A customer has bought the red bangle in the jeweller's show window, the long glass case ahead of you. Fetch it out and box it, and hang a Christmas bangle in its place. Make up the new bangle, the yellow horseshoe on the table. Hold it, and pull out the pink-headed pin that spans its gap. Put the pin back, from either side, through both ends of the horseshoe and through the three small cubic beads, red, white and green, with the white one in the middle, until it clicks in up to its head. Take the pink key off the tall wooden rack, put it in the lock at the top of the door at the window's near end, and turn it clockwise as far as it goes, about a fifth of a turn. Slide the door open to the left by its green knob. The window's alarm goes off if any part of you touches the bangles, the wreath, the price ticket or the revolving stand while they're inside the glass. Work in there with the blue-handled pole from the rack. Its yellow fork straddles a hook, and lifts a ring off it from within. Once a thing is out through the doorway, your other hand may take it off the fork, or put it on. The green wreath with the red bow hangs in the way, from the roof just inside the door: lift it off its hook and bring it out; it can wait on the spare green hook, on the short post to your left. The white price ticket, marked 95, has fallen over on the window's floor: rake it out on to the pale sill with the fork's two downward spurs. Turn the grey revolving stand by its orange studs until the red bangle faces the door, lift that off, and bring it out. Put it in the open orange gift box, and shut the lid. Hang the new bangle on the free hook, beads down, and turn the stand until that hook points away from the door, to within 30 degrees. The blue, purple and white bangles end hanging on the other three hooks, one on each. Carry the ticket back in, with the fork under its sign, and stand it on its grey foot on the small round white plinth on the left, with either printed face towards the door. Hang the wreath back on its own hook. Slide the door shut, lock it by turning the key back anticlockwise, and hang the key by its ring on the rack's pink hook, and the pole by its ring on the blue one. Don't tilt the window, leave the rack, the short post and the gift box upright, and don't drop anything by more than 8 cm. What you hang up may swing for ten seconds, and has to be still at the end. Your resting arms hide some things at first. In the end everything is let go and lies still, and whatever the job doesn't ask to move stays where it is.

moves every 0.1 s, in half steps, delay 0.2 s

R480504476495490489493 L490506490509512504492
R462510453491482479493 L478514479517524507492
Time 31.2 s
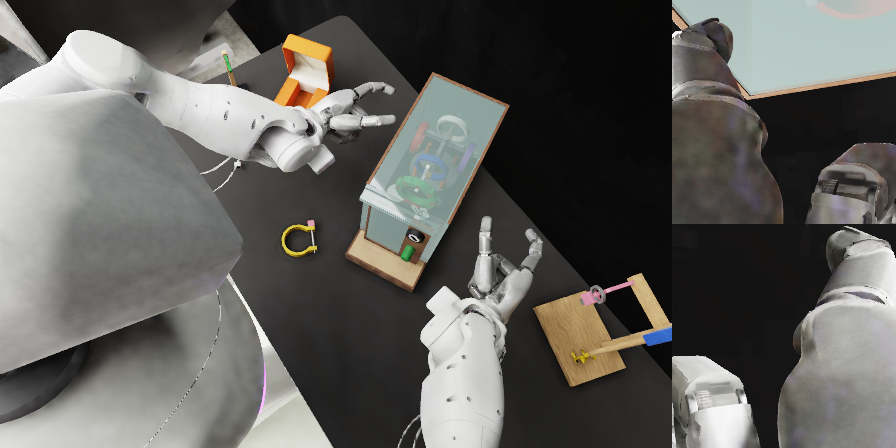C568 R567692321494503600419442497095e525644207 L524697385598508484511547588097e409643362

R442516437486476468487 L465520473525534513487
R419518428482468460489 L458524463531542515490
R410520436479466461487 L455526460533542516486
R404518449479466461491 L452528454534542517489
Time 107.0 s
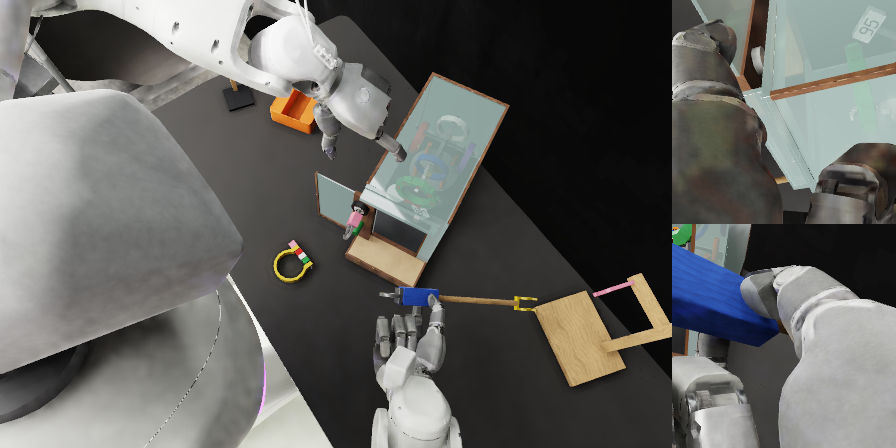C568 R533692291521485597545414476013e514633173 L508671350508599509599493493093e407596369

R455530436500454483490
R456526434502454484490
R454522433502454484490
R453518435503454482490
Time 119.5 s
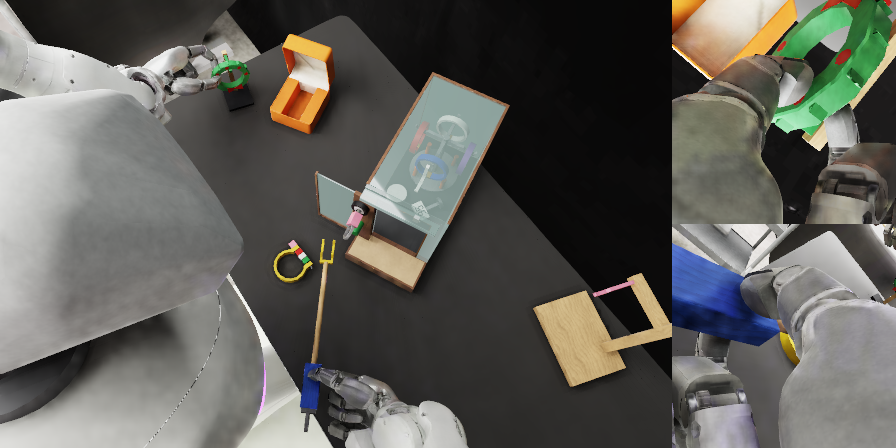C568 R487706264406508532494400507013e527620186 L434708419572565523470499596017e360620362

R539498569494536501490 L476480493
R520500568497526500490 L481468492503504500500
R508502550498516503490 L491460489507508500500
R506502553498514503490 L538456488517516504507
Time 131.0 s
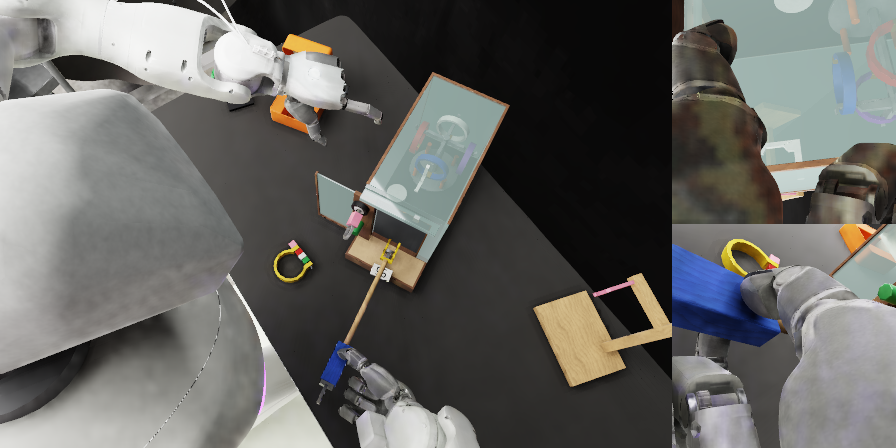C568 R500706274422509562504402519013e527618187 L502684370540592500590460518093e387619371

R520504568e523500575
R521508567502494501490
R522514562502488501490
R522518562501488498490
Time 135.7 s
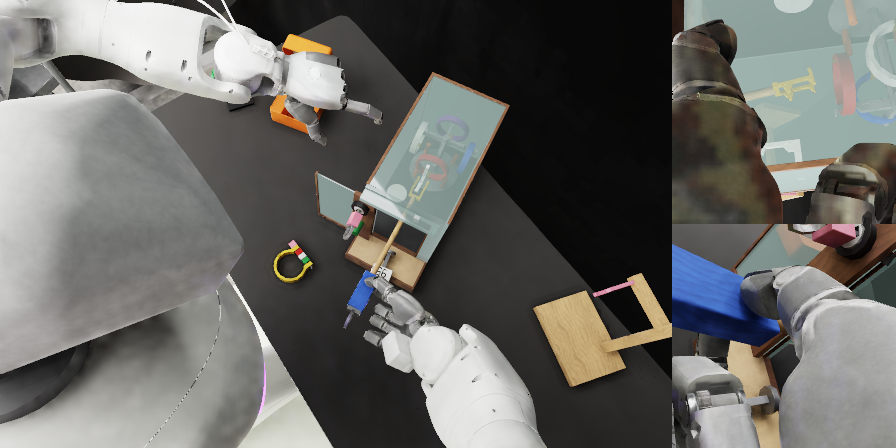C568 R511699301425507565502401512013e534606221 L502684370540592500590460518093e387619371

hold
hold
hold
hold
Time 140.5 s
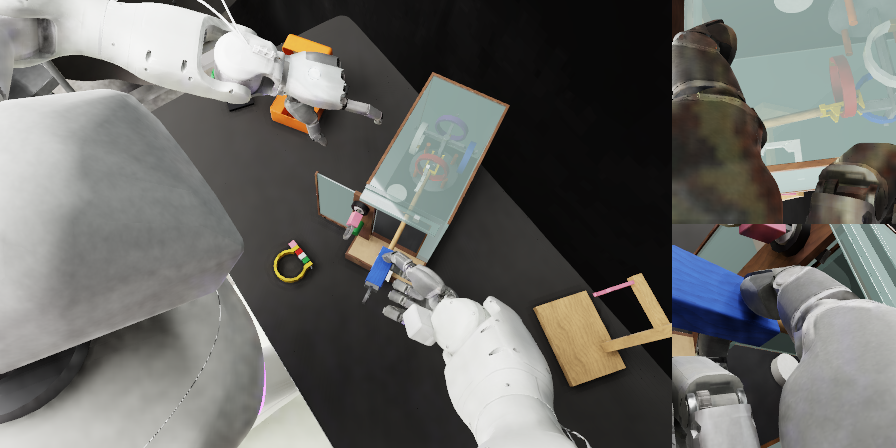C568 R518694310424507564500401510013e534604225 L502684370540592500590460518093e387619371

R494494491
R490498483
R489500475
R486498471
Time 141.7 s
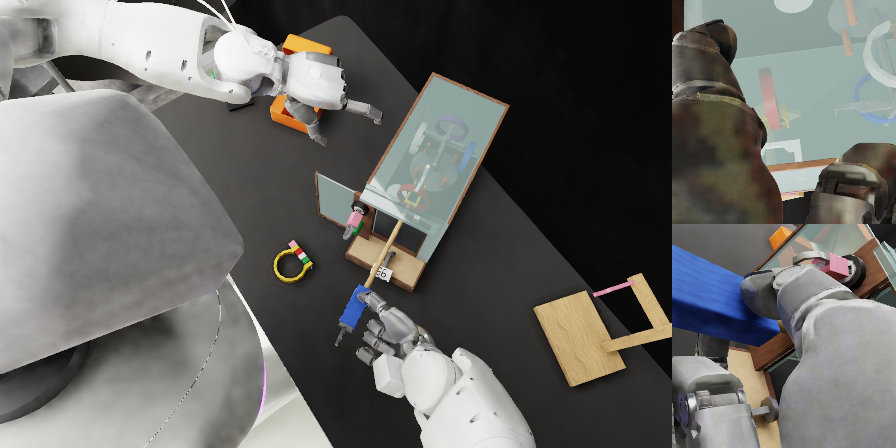C568 R506695292425506566500400508013e534602209 L502684370540592500590460518093e387619371

R479514441503496500490
R482512438501494498490
R488508430501490498490
R497506424503484500490
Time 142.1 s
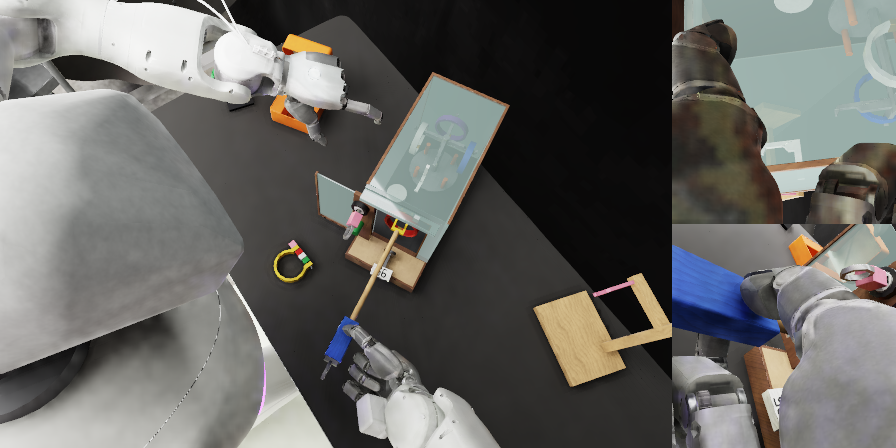C568 R501698279424505564498400507013e532603201 L502684370540592500590460518093e387619371

R506506419507480497490
R510506417511476495490e484508454
R511508419513466495490
R508508420515460493490
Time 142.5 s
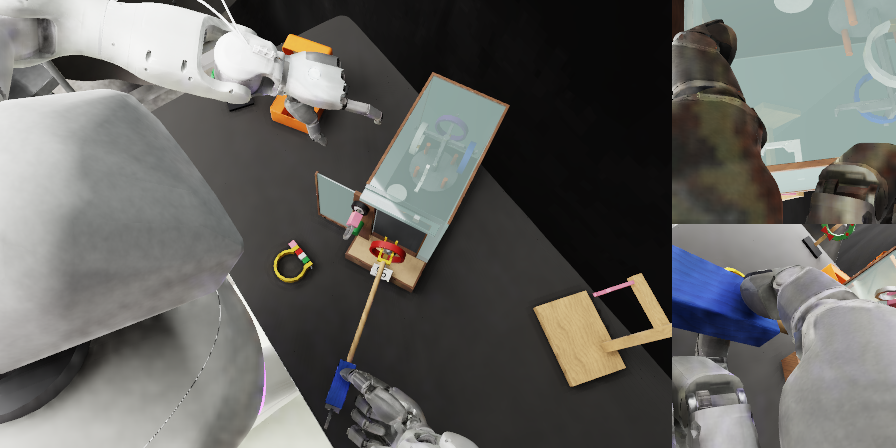C568 R500700262415505553496400502013e530603193 L502684370540592500590460518093e387619371

R488506455510456493490
R471504492505454493490
R457502536501456498490 L487502501488488496493
R446502569497460500490 L473506503475478494493
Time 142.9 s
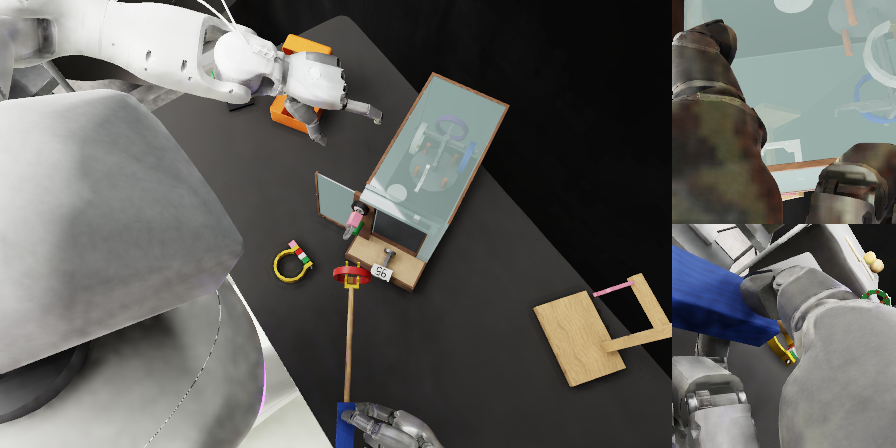C568 R500701249403506524491401491013e530605193 L502684370540592500590460518093e386619371

R443502580492468504490 L458514507461470492483
R447506578488476506490 L449518510453462491486
R450510580484486508490 L441526517450462491478
R454512585481496509490 L438530522450464491483
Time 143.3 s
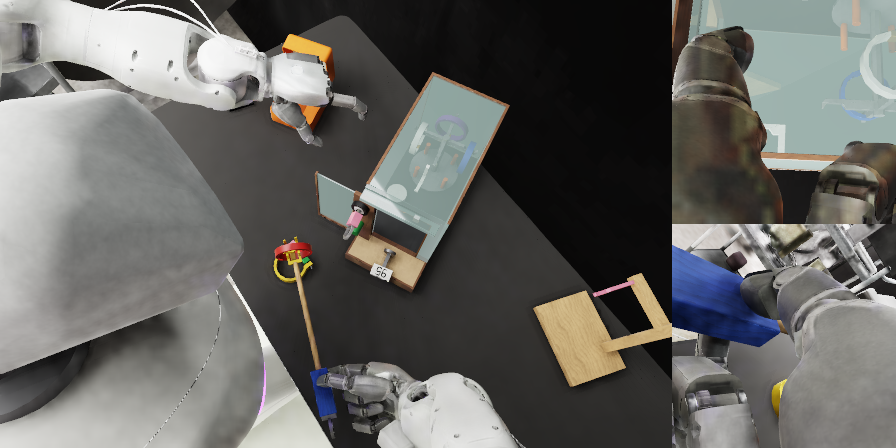C568 R489702263400505498495400493013e534606214 L496686371546588487582463543075e380620369

R463514589484508506490 L438534522451462490481
R472516591486518502490 L441536524450462487487
R473514589493528500490e491524530 L443540518455462488500
R472510591498534499490e494524515 L443542511458462490500
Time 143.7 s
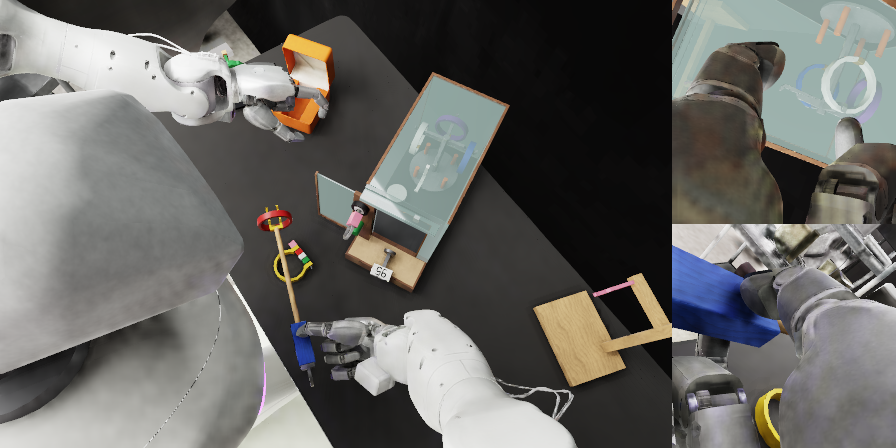C568 R482704280400500498500400504013e533610233 L485691375557577472565478573046e371621367

R469508588502540497490 L457534506467474494500
R461506585506542495490 L470526504480482498500
R458502580509542494490 L486512502491490499500
R455500574510540493490 L496502499
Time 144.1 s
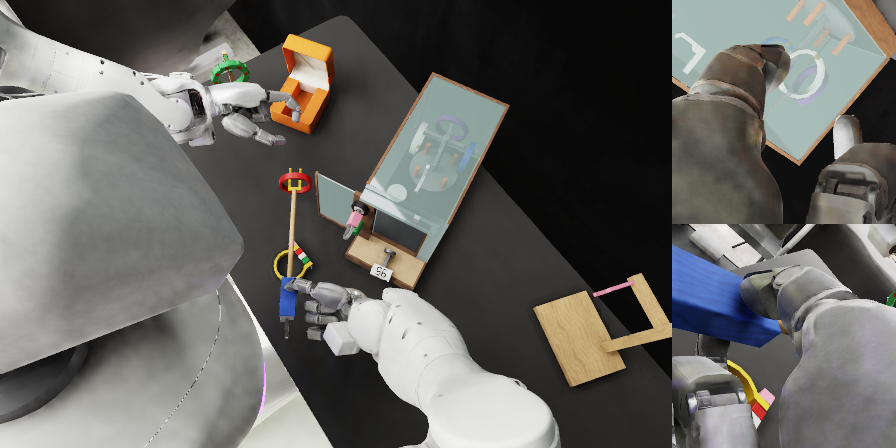C568 R475707303404502528499400505013e531616238 L473700378572561467541501591040e367623365

R465500553508530496490
R474500536506520499490
R487502518503510500490
R496500502
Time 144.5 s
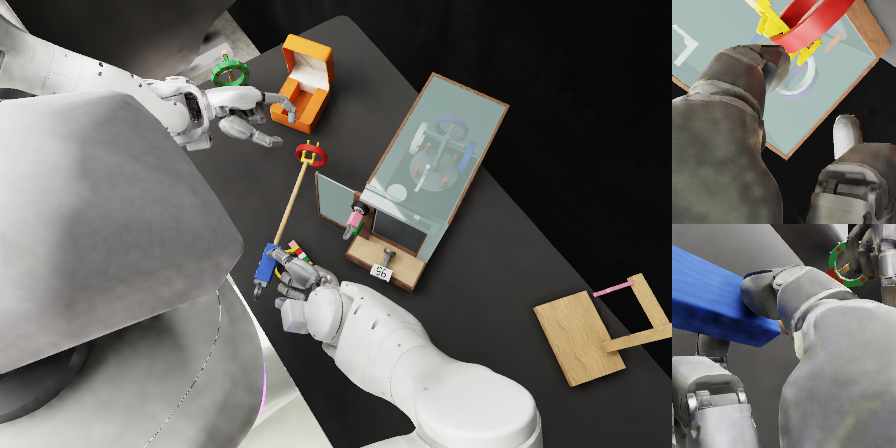C568 R468707316414504551496400500013e530620241 L472701378573560467539503592040e366623365

hold
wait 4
L515510493
L528518485501502498500
L533522482501502498493
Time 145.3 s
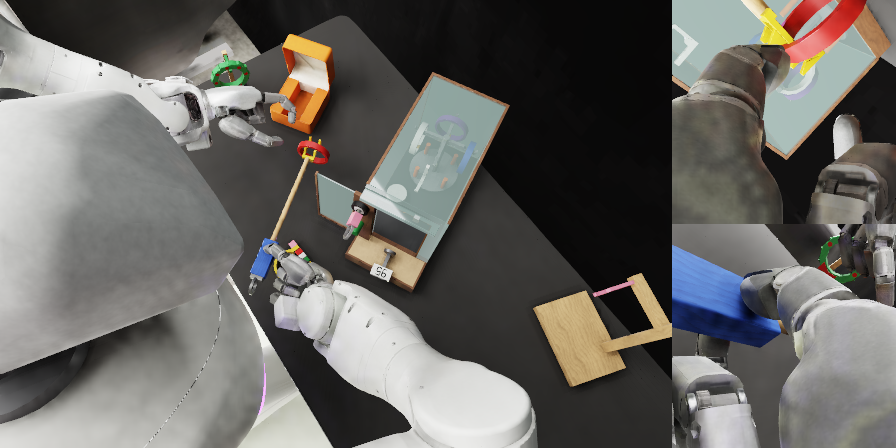C568 R466707319416503555495400499013e529622241 L472701378573560467539503592040e366623364

L534526483500500500493
L525520486500500500493
L515514489
L508508496500500500471
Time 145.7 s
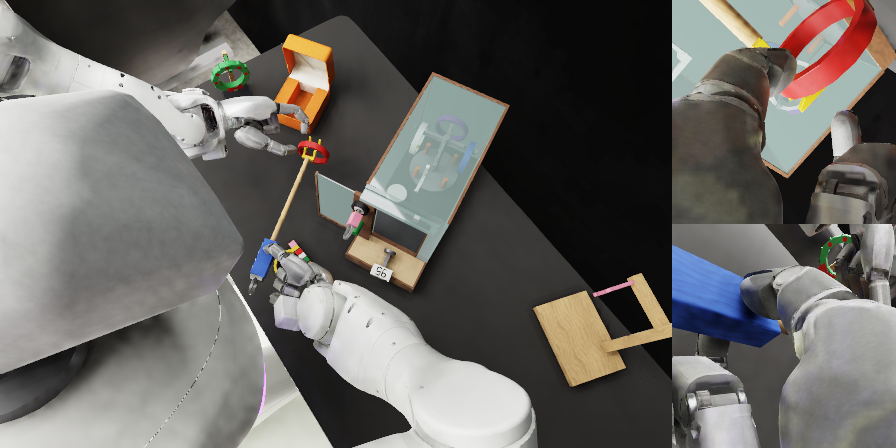C568 R466707319416503555495400499013e529622241 L478705375573560468539502592034e372628366

L501502498500500500472
L500502500500500500494
L500502500500500500494
L500500500499500502494
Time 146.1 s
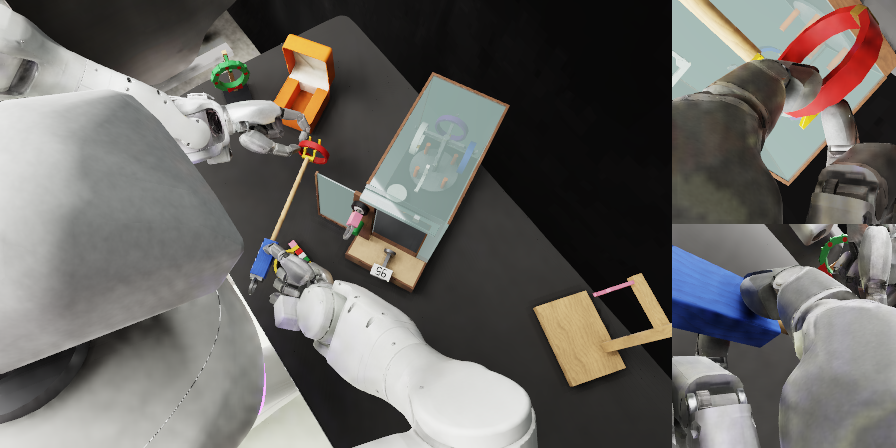C568 R466707319416503555495400499013e529622241 L480707374573560468539502592009e374630366

L498500499
hold
R500508500
R500516500
R499520494
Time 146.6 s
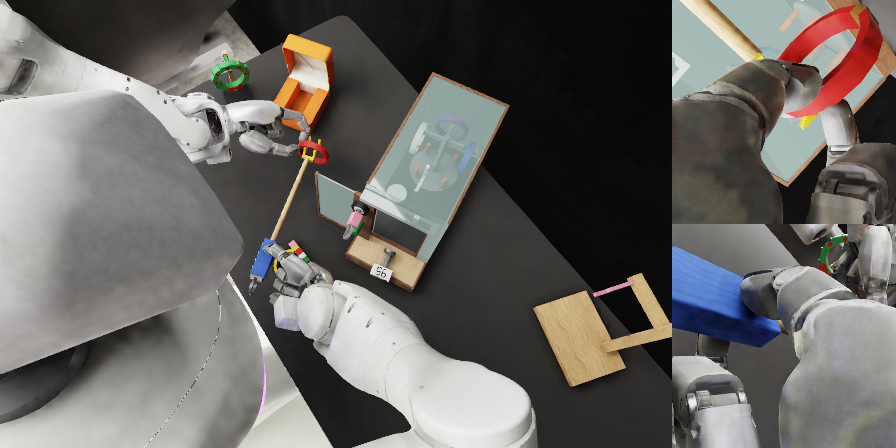C568 R466707319416503555495400499013e529622241 L480707374573560467539502592009e374629366

R500524490
R493516473
R484504457
R484502454
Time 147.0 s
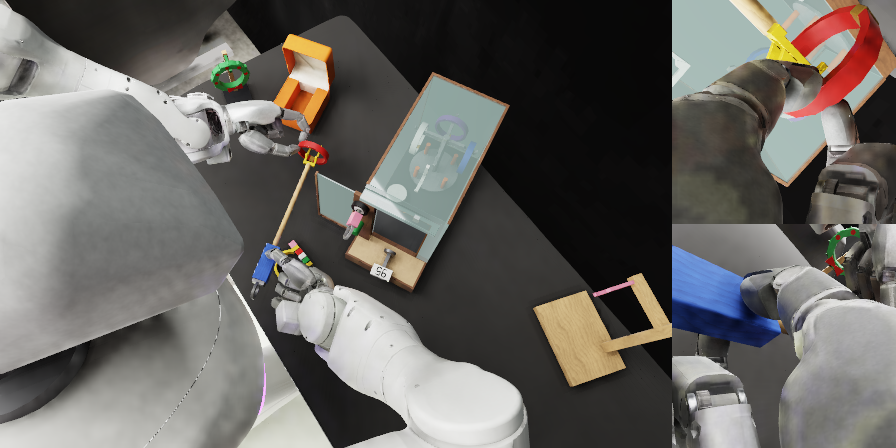C568 R466711317416503555495400499013e529625241 L480707374573560467539502592009e374629366

R484502457
R488502469 L500496514510508503494
R492500480 L499490529521516508494
R498500489 L498486540530524514494
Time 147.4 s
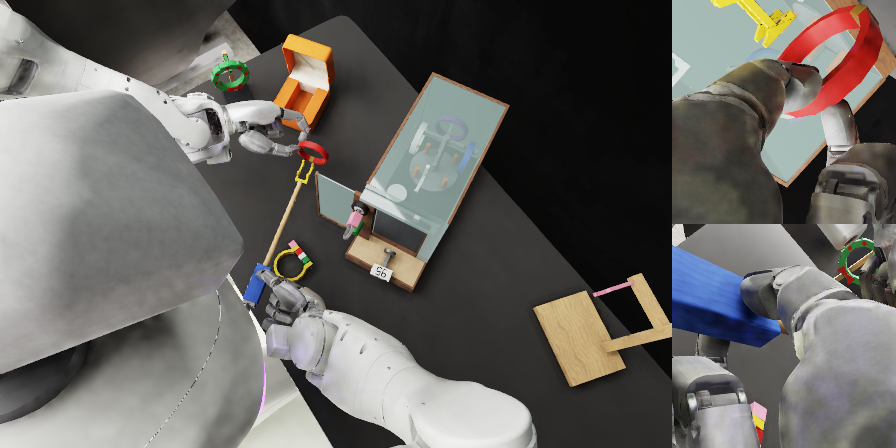C568 R462712307416503555495400499013e530625237 L480707374572561467541501591009e374629366

L498486548534528517494
L498488548537528517494
L498492545537528517494
L497494539536528518494
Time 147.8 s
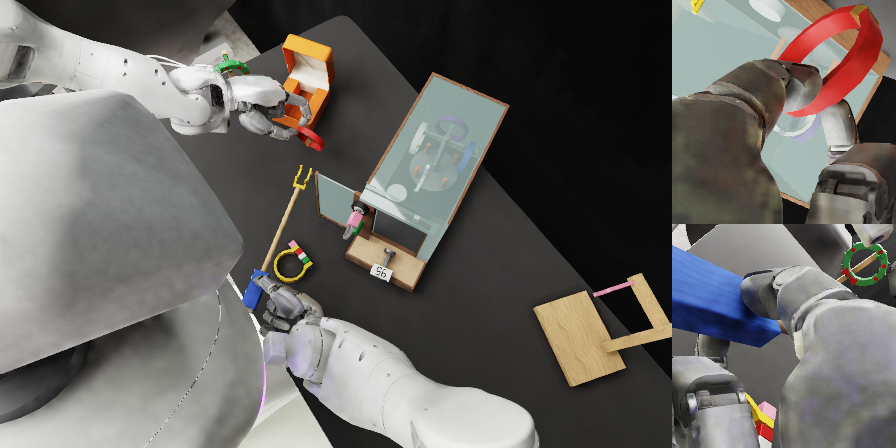C568 R462712305416503555496400499013e530625236 L479705383558576471558486580009e375625367

L497496535536530518494
L498496530536530518494
L497494528536528518494
L496492527537528517494
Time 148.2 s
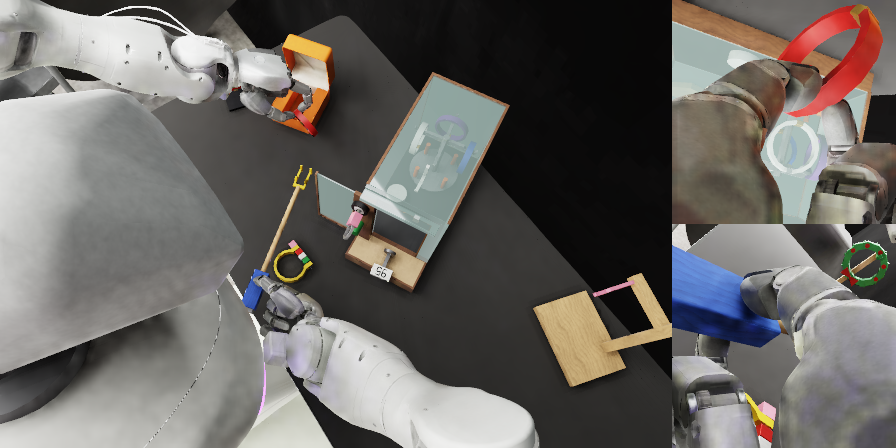C568 R462712305416503555495400499013e530625236 L478704391541590484577476559009e377622368

L494492525537528517494
L495494528537530517494
L494496530537530517494
L492500531537528517494
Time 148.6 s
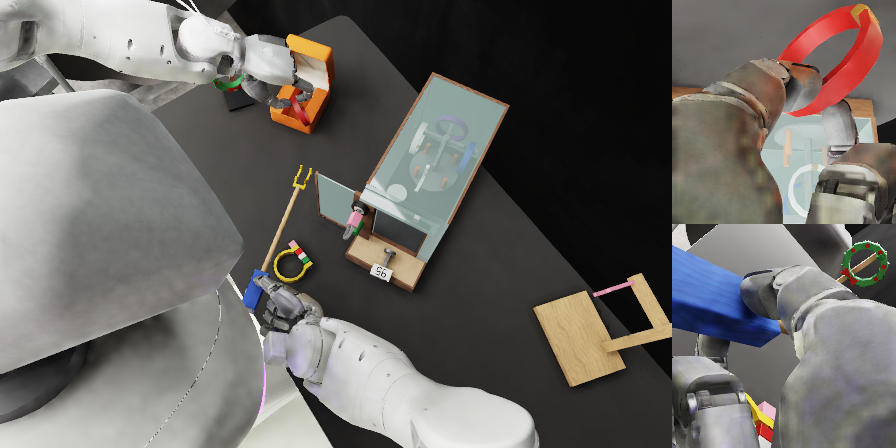C568 R462712305416503555495400499013e530625236 L477703397526596503591474533009e379619369

L493504537537528517494
L494510540534528517494
L494514540532528518494
L495514531522522513494
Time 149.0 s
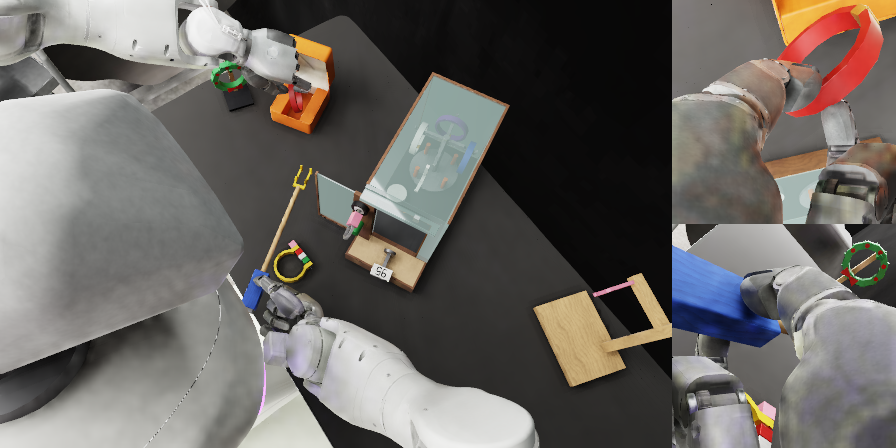C568 R462712305416503555495400499013e530625236 L475704405517595527598481505009e382618370

L499510522516514509494
L500506510507508505494e519486504
Le513486502
L504494501
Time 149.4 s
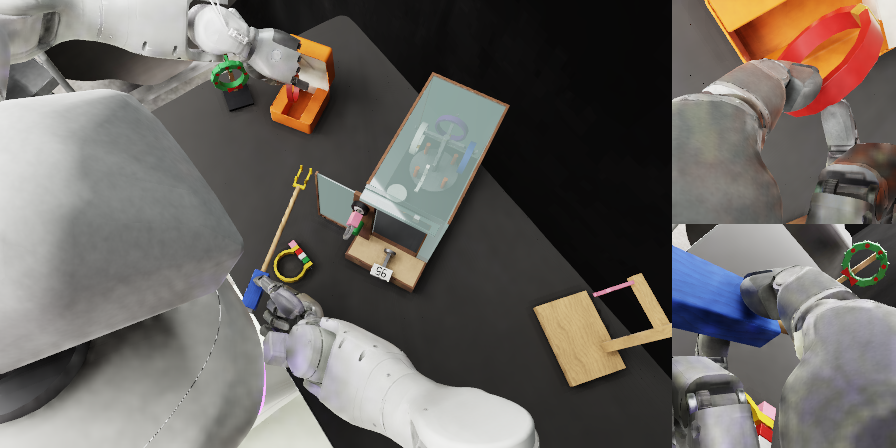C568 R462712305416503555495400499013e530625236 L473707411512591539599491489009e386617371

hold
hold
hold
hold
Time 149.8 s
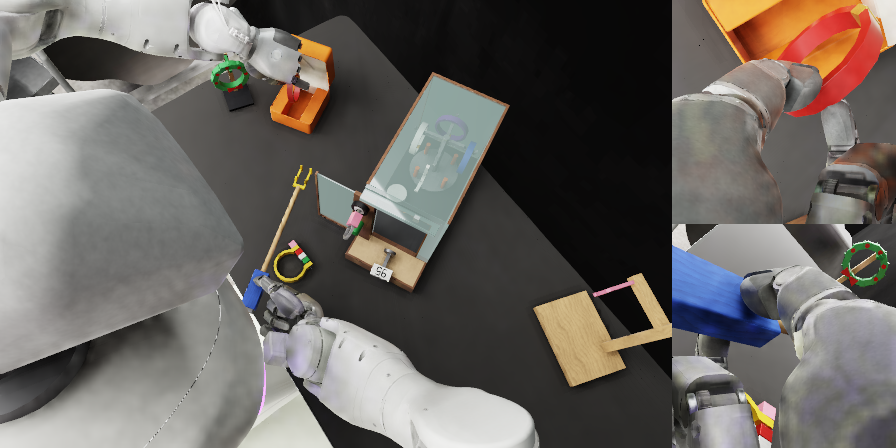C568 R462712305416503555495400499013e530625236 L474706411513591539599491489009e388616371

hold
hold
R510496483498490499491 L503516500500496500494
R520492465497478498491 L504532498
R532488449497470498491 L502542497500496500494
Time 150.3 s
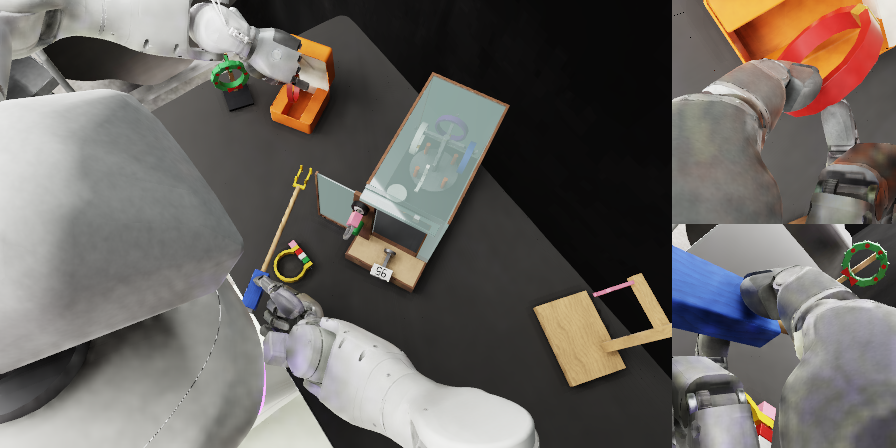C568 R462712304415503553495400499013e530624236 L474707411513591539599491489009e388616371

R541486436497466498490 L502544497498494499494
R542486431497468498490 L501538496e532504500
R539488432498472499490 L500532497e532498500
R536490432498478499490 L504516501
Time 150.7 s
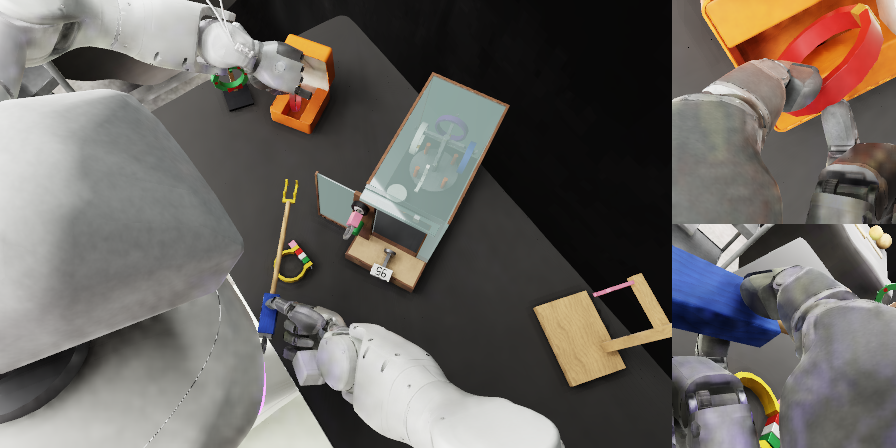C568 R469709292405506532494400500013e532615233 L474716411511591539599491493009e392620371

R534490428498480499490 L503514500
R528490426500484500490 L500508500500500500514
R523492426499488502490e505486447 L500502500500500500511
R516492423499492502490e505488442 L500500500500500500523e512488501
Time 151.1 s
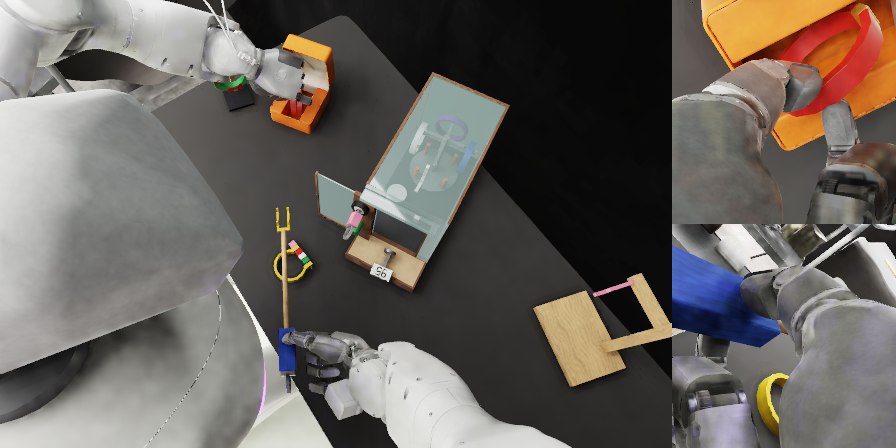C568 R476707276401507515493400499013e534609227 L474720411512591539599490493009e397620371

R510492421499494502490 L500500500500500500518e513486502
R507492421 L502478494501502498508
R505492420 L496464485
R503492426502498501490 L501440496505500503493
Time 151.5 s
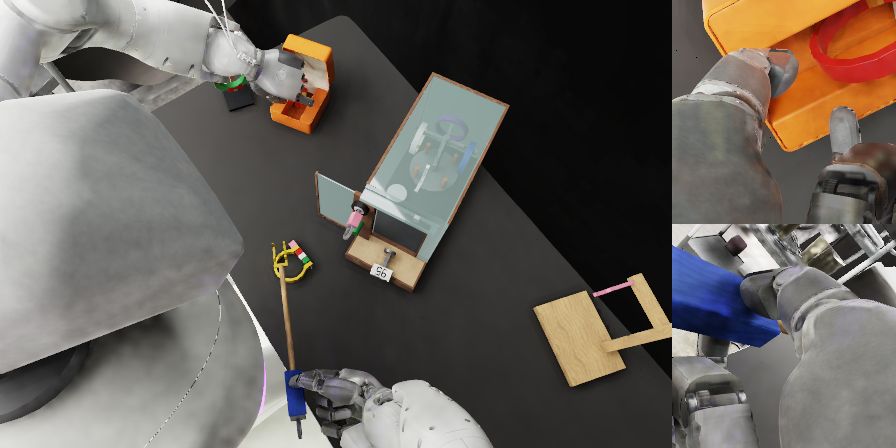C568 R479705261401506508494400500013e534606217 L474720411512591539599490493031e398619371

R503494431 L508420503509500509493
R501496447 L520414519515502513482e507438500
R503496465 L529414535520504517485e531436498
R502498484 L546432550527506521493
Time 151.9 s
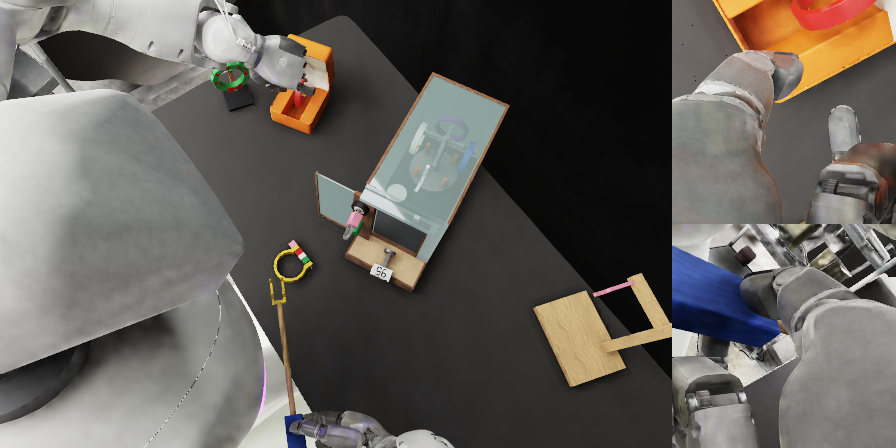C568 R480704243400506507494400499013e533603205 L476705410508590543600495491021e394610372

L549456562530508526500
L553476567529508525495
L553486577528506523500e616502472
L545500571517506514500e605526469
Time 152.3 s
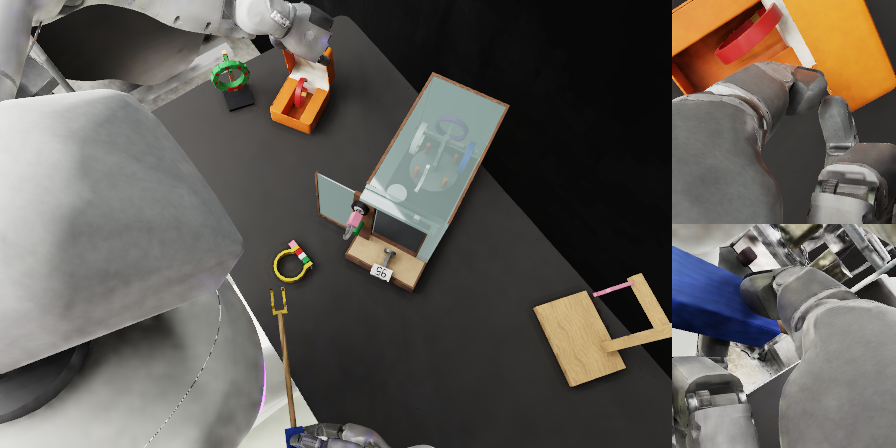C568 R481704240400505507494400499013e533602202 L485693422496580560598514488002e407603370

L543504567507504505500
L520530544
L512552511
L496536482
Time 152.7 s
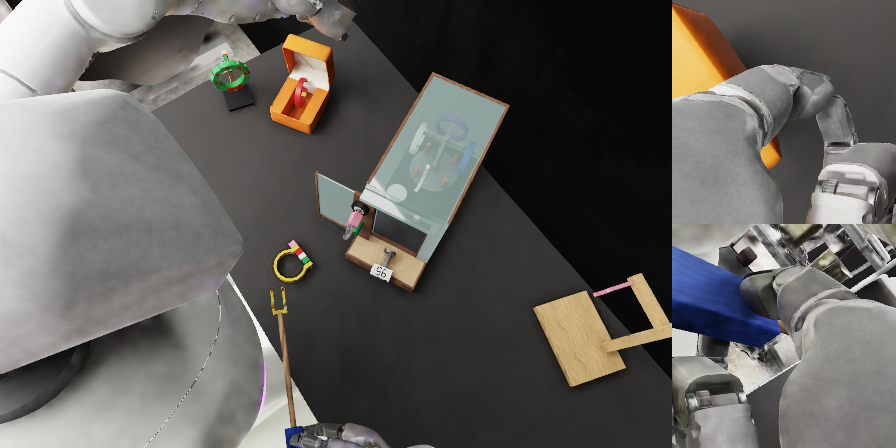C568 R480704240400505507495400499013e533602202 L493694437491573568596524488000e425611365

L485518455
L474494457494496498500
L470492449486494500500
L468496448483492500500e470452511
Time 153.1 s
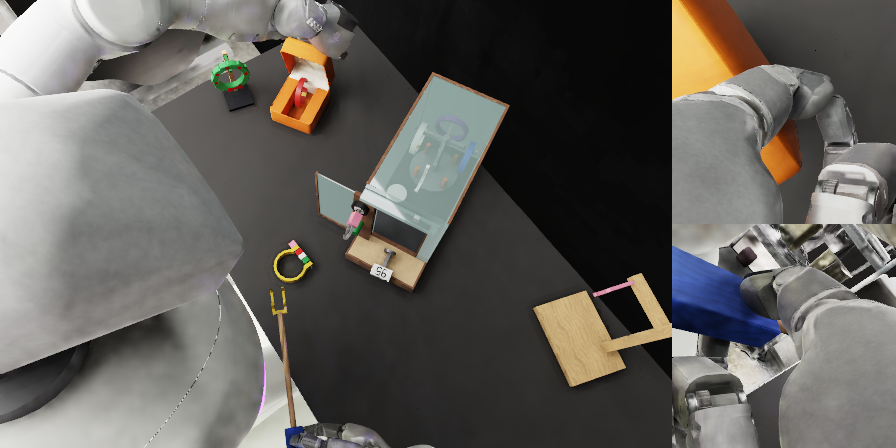C568 R480704240400505507495400499013e533602202 L492701431491574567596524487000e424612365

L467498450480490498500e473462507
L468506452480488498500
L467516457478488499500
L471528457478490499500
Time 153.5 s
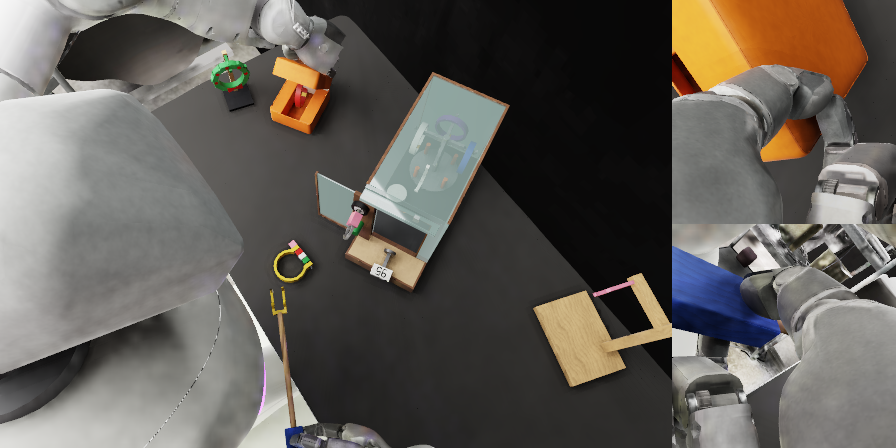C568 R480704240400505507495400499013e533602202 L486702418488583554597521490000e417604368

L472536460481490499500
L476538465490494500500
L481536474
L488526486
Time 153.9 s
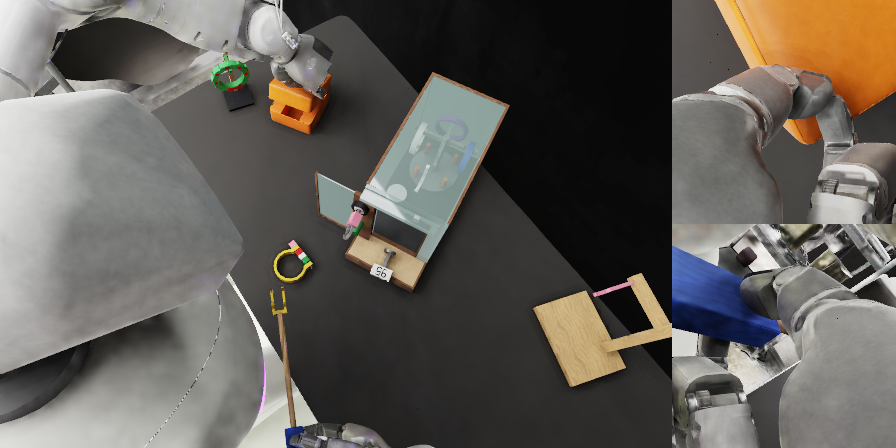C568 R480704240400505507495400499013e533602202 L480709408485590540598519493000e412605369

L491518496
L493510500
L494506501
L496502502
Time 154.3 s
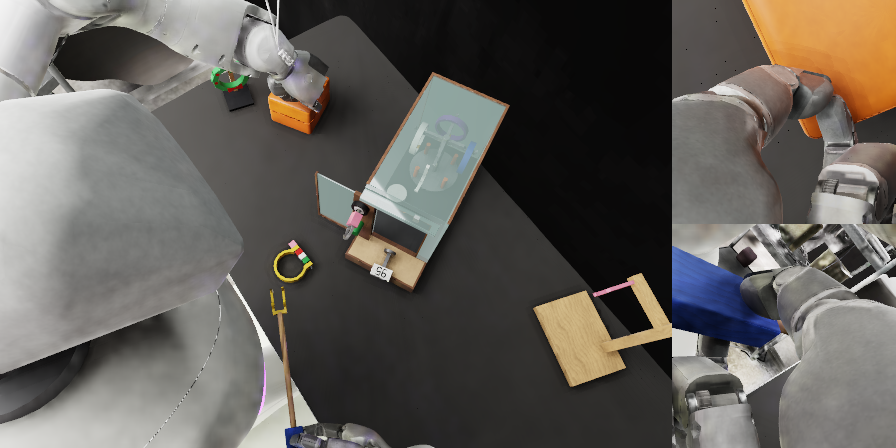C568 R480704240400505507495400499013e533602202 L478714404485591539598519494000e412607370

L495500504
L497480505
L497460505
L490468476497504498514
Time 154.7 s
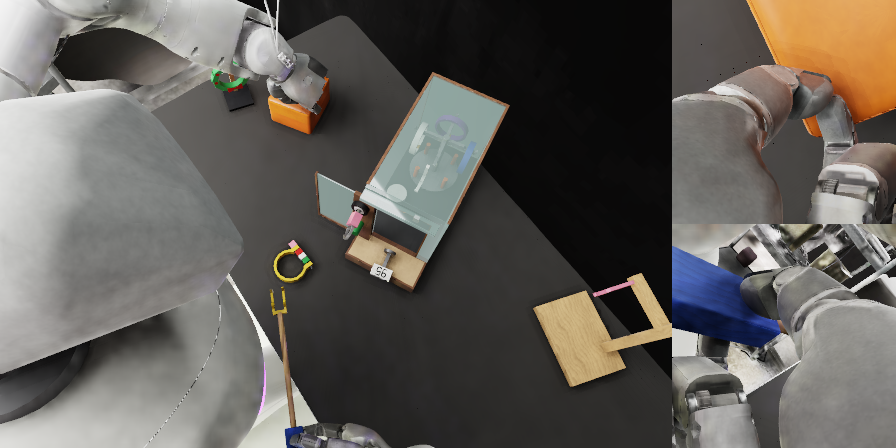C568 R480704240400505507495400499013e533602202 L478714404485591539598519494000e411607370

L485482445495508494506
L480502422491510491500
L477514408489512492500
L477520405487512494509
